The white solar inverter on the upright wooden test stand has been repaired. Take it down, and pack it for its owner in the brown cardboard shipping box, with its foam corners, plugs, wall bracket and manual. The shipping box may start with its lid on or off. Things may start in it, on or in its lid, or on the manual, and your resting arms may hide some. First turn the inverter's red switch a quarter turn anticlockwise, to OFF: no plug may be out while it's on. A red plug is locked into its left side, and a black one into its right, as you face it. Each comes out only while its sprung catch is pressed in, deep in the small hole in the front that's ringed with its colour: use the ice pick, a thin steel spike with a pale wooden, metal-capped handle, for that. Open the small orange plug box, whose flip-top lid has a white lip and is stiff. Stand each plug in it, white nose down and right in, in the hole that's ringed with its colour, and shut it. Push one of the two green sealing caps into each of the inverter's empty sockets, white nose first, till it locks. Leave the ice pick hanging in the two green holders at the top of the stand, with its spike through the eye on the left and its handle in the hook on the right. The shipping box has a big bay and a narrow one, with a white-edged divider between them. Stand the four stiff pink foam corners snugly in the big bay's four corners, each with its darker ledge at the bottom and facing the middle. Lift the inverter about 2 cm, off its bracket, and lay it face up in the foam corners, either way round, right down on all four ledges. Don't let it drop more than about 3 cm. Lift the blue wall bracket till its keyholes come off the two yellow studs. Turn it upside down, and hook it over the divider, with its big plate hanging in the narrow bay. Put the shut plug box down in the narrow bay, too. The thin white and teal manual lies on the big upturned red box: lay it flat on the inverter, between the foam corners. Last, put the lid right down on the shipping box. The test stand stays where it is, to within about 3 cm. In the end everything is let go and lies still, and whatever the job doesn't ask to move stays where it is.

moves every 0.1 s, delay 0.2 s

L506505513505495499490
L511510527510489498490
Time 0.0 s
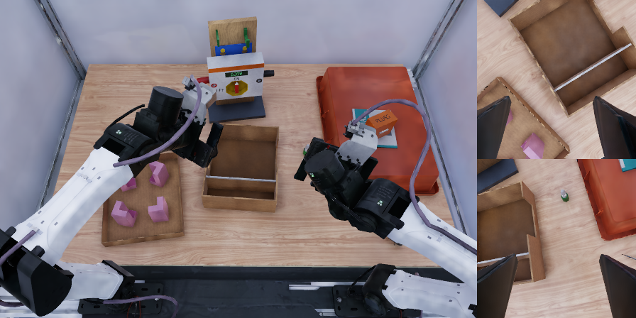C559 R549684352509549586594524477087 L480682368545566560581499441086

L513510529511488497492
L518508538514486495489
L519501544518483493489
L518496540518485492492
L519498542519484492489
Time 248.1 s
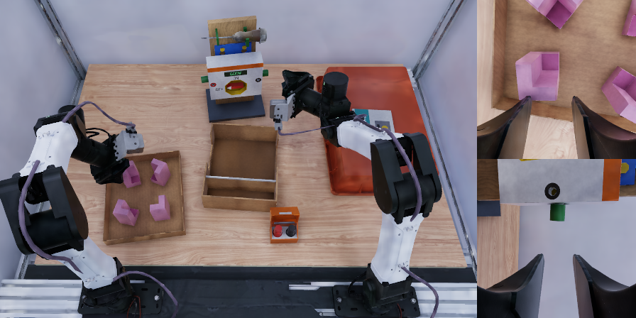C559 R531694426426519565496403525031 L423720367546587519531504405042

L507520498496502498500
L507519498496502498500
L507520498496502498500
L507520497496502498500
L507520497496502498500
L508520497496502498500
L508520497496503498500
L508520496496503498500
L508520495495503498500
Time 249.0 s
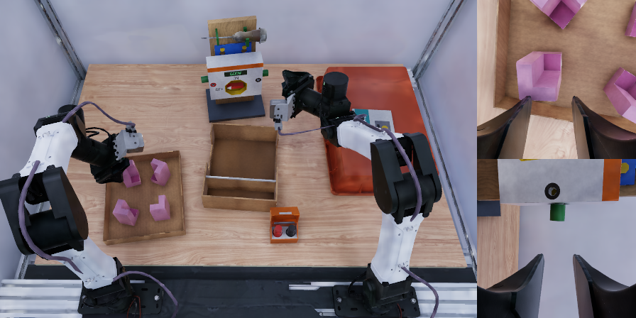C559 R531694426426519565496403525031 L423720368546587520532505405042

L508520494495503498500
L508519492494503498500
L508519491493502497500
L509519488492502497500
L510518487491502497500
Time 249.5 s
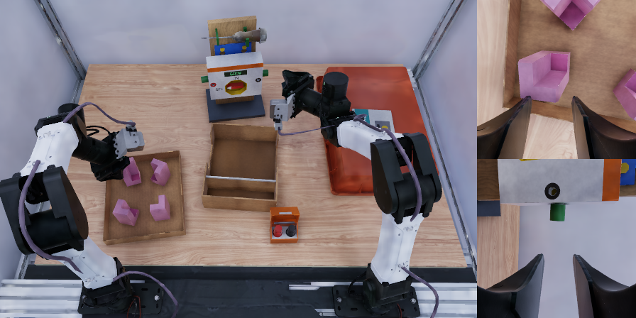C559 R531694426426519565496403525031 L422720371545586523531509405042

L510518485491502497500
L511518483490502496500
L511518482490502496500
L511518481489502496500
L500500500500500500500
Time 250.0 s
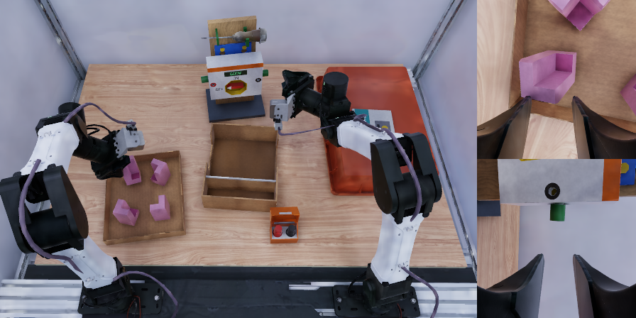C559 R531694426426519565496403525031 L422720372544586525531511406042

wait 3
L501499498
L501497497
L501494496
L501491496
L501485495
L501478494
L501474495500494500500
L500470498502488500500
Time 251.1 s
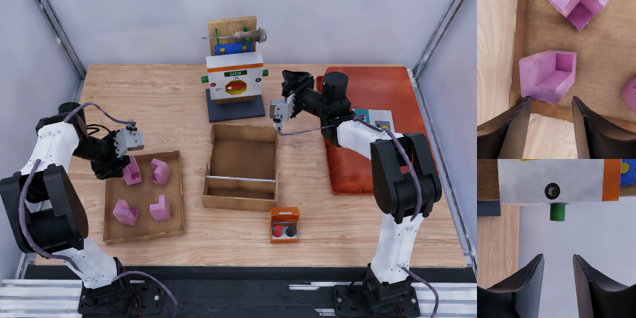C559 R531694426426519565496403525031 L422720371545586523531509405042

L500469500503481500500
L500469500503476499500
L500473500503472499500
L500479498502470498500
L500483499501469499500
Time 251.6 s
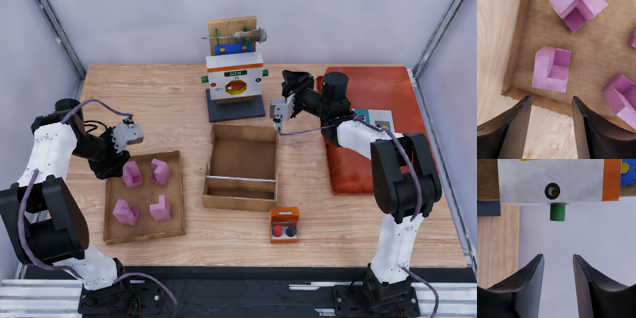C559 R531694426426519565496403525031 L423713369541586529549507413042

L499484501502469499500
L498484503503469499500
L497485503503468499500
L497486503504468499500
L497487504504468500500
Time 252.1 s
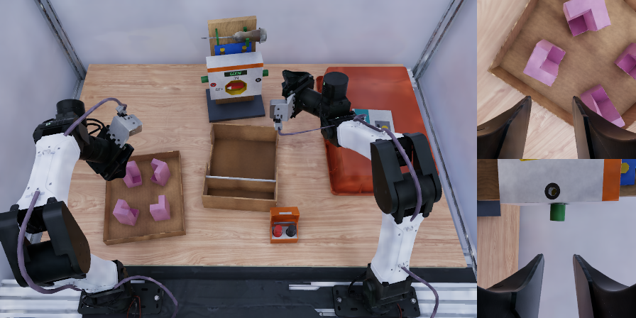C559 R531694426426519565496403525031 L424710366530587538575502434042

L496489504504468500500
L496490505505467500500
L495492505505467500500
L495493505505467500500
L494494506506467500500
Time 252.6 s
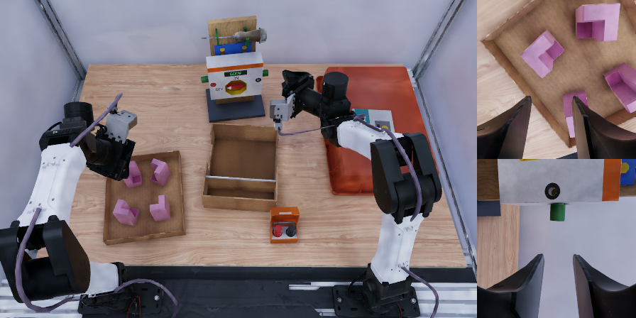C559 R531694426426519565496403525031 L425710364516589543593501464042

L494495506506467500500
L494496506507467500500
L495496506507467501500
L494497507507467501500
L494498507507467501500
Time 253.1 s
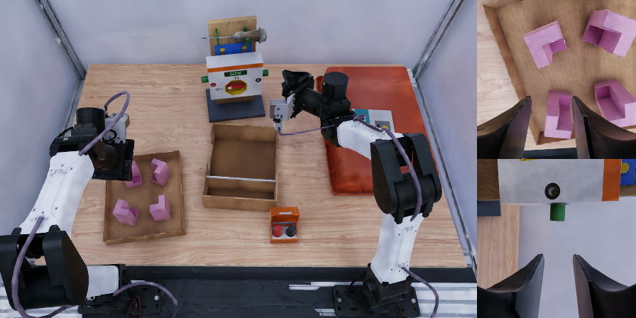C559 R531694426426519565496403525031 L426712361501590543600500498042

L492500510508474501500
L491501514508482501500
L491501516508489501500
L492500518508493502500
L492502517507495502500
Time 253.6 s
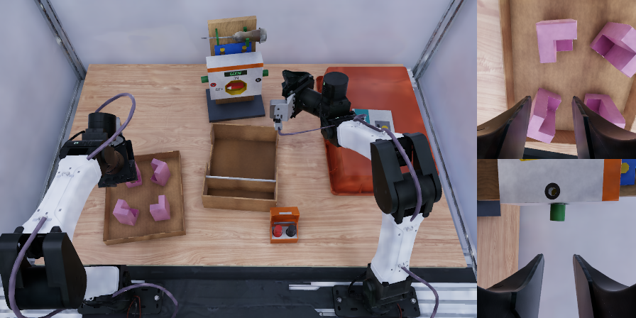C559 R531694426426519565496403525031 L426715360490590542597500523042

L492503517507495502500
L492503516506496502500
L492501516507496502500
L492498515506497502500
L493495513506497503500
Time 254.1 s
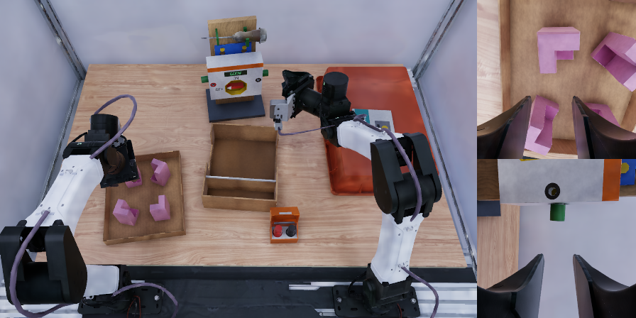C559 R531694426426519565496403525031 L425718362489590542597499526042

L493494512506498503500
L493493512506498503500
L493493512507498502500
L494494510506498502500
L496495508504499501500
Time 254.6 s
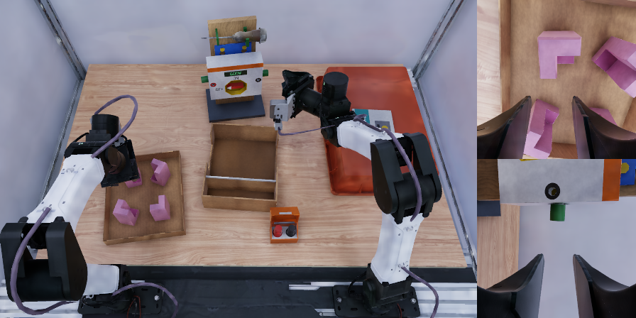C559 R531694426426519565496403525031 L425719364488589544596500527042

L497496504
L498497501
L498498500
L499498500
L500498500
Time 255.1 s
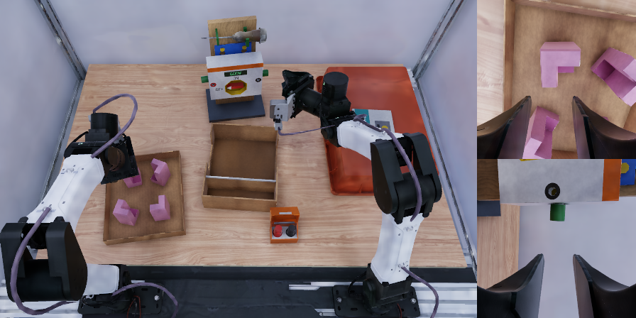C559 R531694426426519565496403525031 L424718365487588546596500528042

L500498500
L500498500
hold
L501498500
L501498500
L501498500
L501498500
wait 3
R508498487495505503500 L500505504
R515498474490509506500 L499511507500501500500
R516496472490510507500 L498512508
R519483469490512509500 L497517510
R521480469489514511500 L496521510499502500500
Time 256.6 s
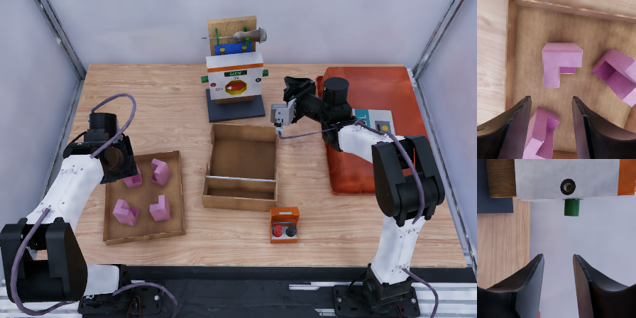C559 R534698421430524567499405532031 L423718366486587547596500528042

R519490472488512509500 L496521509
R520496469485513510500 L497521506
R521499467484514510500 L499520504
R518505470484512509500 L499519501
R520502466484513510500 L500517500
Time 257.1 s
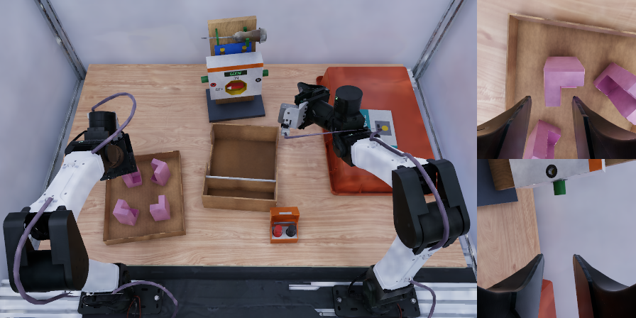C559 R541691410437523574513409540031 L422720370486586549596500528042

R520500465483514510500 L500516498
R518506468484512509500 L500514497
R520505466483513509500 L500515497497501500460
R521506464482514510500 L500515496497501500460
R519511468482513508500 L500513496497501500470
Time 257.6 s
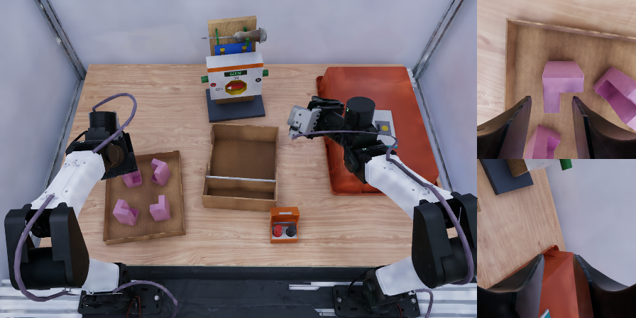C559 R547688399445527579528417549031 L422721371486586549596500527030

R520509465482513509500 L500497496497501500484
R521509464481514510500 L500482496497500500484
R519513466482513509500 L500476496497500500484
R514512475486509506500 L503463496498501500490
R509513486489506504500 L506454496499502500490
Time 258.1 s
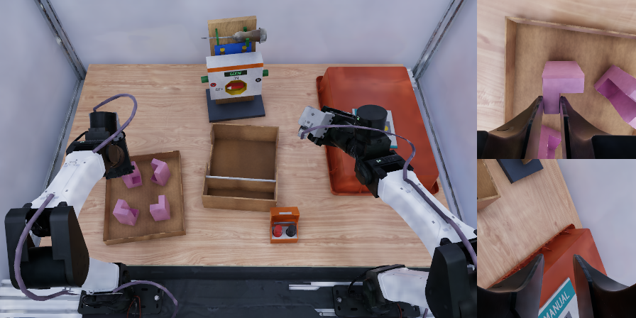C559 R553687387452534581543429556031 L422720370487587547596500527017

R506516493491504502500 L507455493
R505514496493503501500 L516454495500505500490
R505511498495503501500 L525457497499507500490
R504510498495503501500 L532460499498509500490
R504509498496502501500 L536466505499508500490
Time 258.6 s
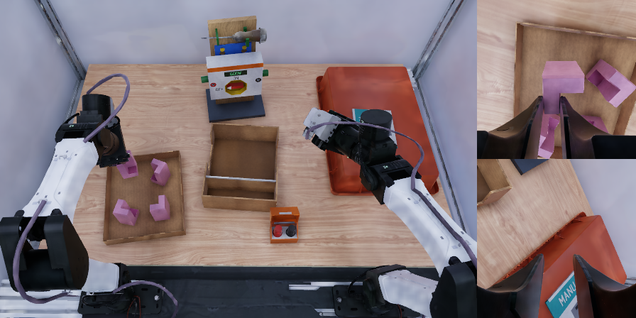C559 R555688383454538580547433558031 L424706371488587548597500524017

R502507499497501500500 L538475508497507500490
R501505500 L539483510496506500490
R500502500 L539487512496504500490
L539488514498503501490
L539488514499503501490
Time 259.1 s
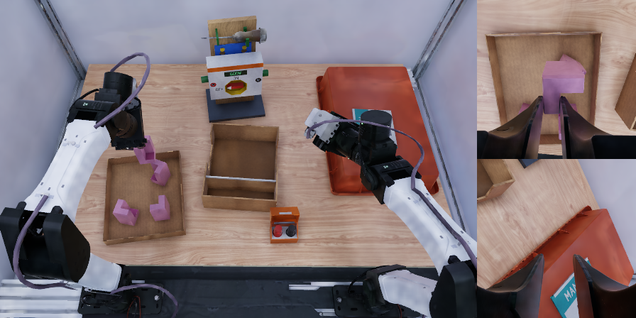C559 R556690383456541580548436560031 L440696377496587549600499510017

R499498501 L541491515500503501490
R499498501 L541494515500503501490
R500498501 L540495515500502501490
R500498501 L541498516500502501490
L541500516500502501490
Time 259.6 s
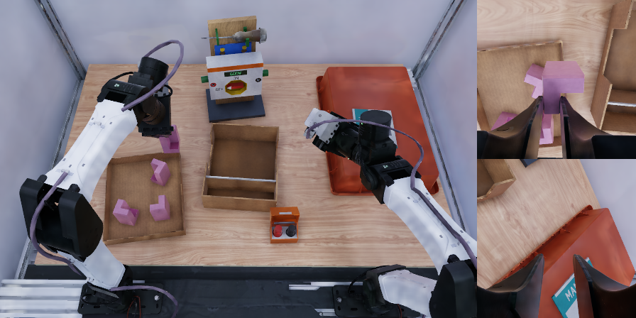C559 R556691383456541580548436560031 L456694384500587549600499501017

L540501515501502501490
L540504515501502501490
L540506516501502501490
L537506516
L527503512501500500490
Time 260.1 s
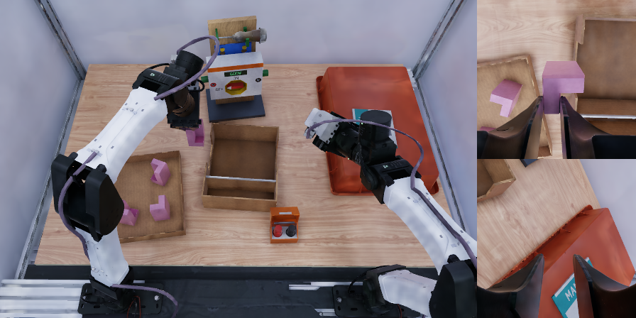C559 R556691383456541580548436560031 L472697391503587548600500495017

L521503510
L517500509502499500490
L518500510
L518502509502500501490
L516502508
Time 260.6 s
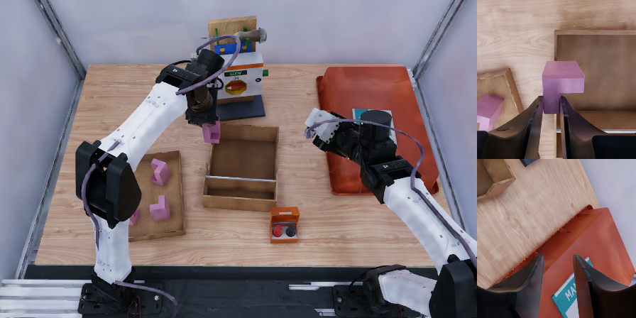C559 R556691383456541580548436560031 L480701396504588548600499493017

L514499507
L512497506
L512496506502499500490
L512497505
L511499504502500500490
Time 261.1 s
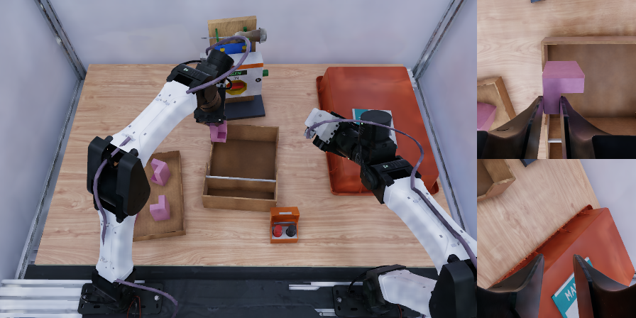C559 R556691383456541580548436560031 L484703398505588548600500491017

L508499501
L507497500
L506496501
L506496501
L506496501
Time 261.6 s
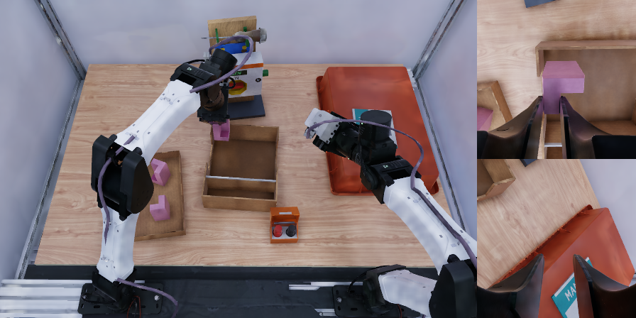C559 R556691383456541580548436560031 L486704399505587548600500491017

L506496501
L505496501
L503497501
hold
hold
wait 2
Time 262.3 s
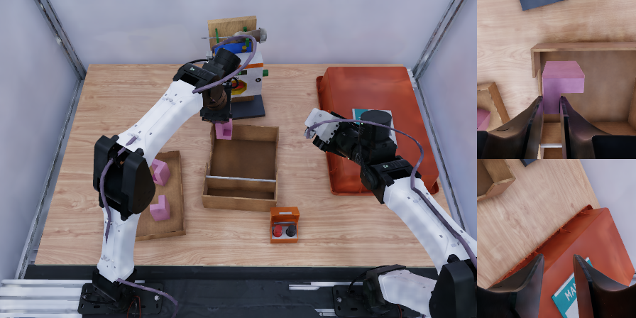C559 R556691383456541580548436560031 L487703399505587550600500491017

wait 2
L500498500
L501495501499500499490
L501495501
L500497500
L499501497
L498502497
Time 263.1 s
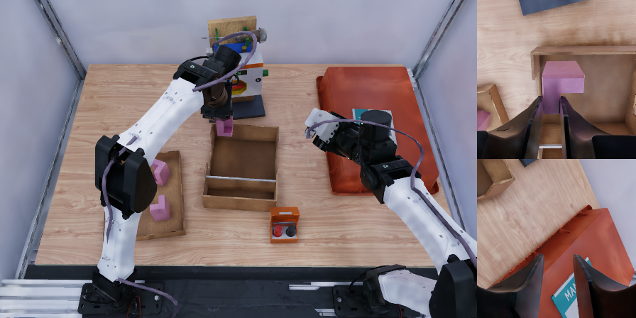C559 R556690383456541580548436560031 L488701401505586551600499492017

L499502498
L499502498
L499502498
hold
hold
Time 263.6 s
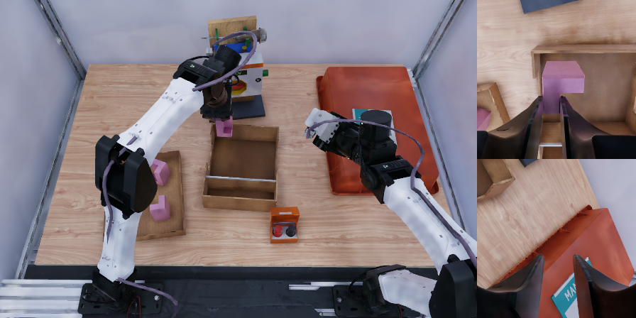C559 R556690383456541580548436560031 L488701400505586550600499492017

hold
hold
hold
hold
hold
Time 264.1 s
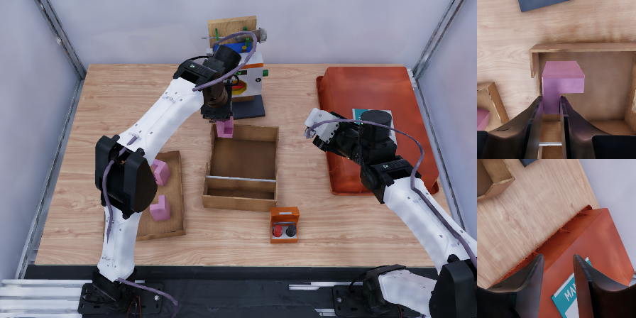C559 R556690383456541580548436560031 L488701400506587549600499491017

L499507500
L498514501
L498522502500499501490
L499523504
L500525508504499499490
L500528510505499498490
L500527512506499498490
L500522515507499497490
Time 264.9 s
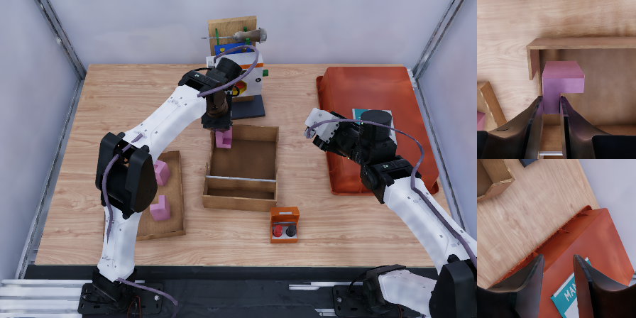C559 R556690383456541580548436560031 L487715398503590544600501491017

L500514517508499496490
L500510516507499497490
L500504513506499498514
L499504510504499498510
L498504507503499499509
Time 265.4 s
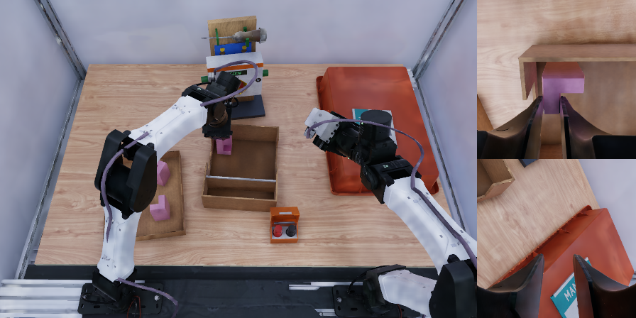C559 R556690383456541580548436560031 L487722399504588547600500492017

L497503506
L497502505
L497501505
L497494504
L498485503
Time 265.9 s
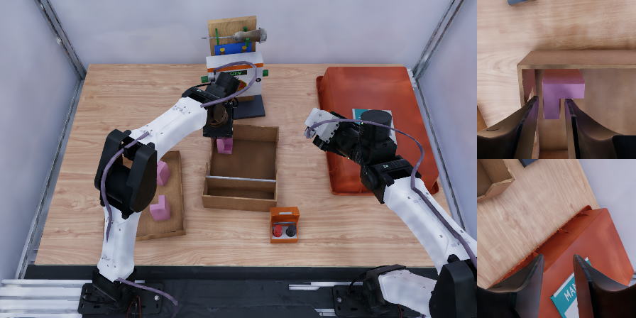C559 R556690383456541580548436560031 L487723400505587549600499492027

L499471502
L500456501
L503458500504493501500
L504469495505485502500
L503486489504477504500
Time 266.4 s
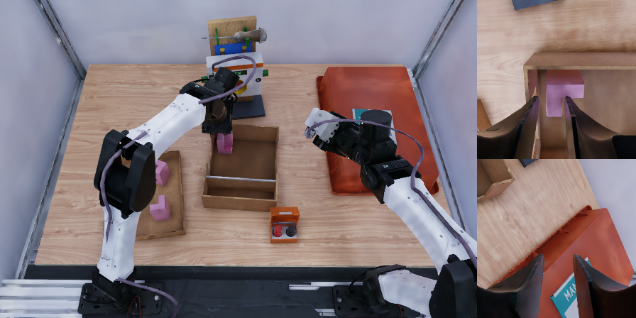C559 R556690383456541580548436560031 L488715403505586551600498493027

L506489487505473504500
L509488489507471503500
L508492492508469504500
L504497492507468505500
L502499491507468506500
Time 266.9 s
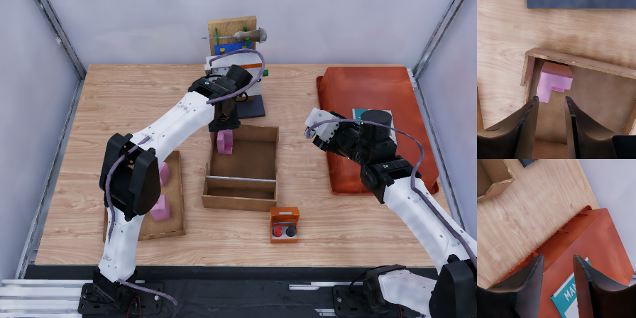C559 R556690383456541580548436560031 L490711400489583555598499521027

L501498489507468506495
L500496488508468506495
L498503488507472506500
L495511487505476507500
L491526488503483507500
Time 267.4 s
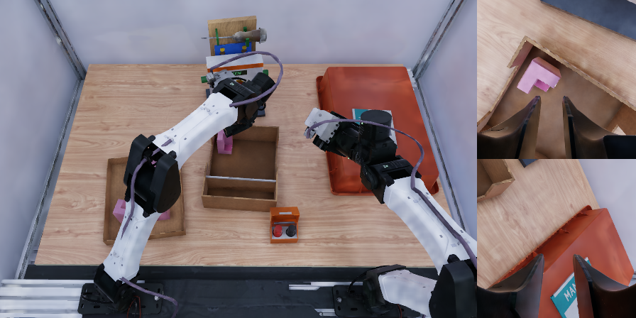C559 R556690383456541580548436560031 L495712399469578555585496553022

L492535492502489507500
L493529494502495506500
L496533497502498505500
L500532500503499503500
L501530501503500503500
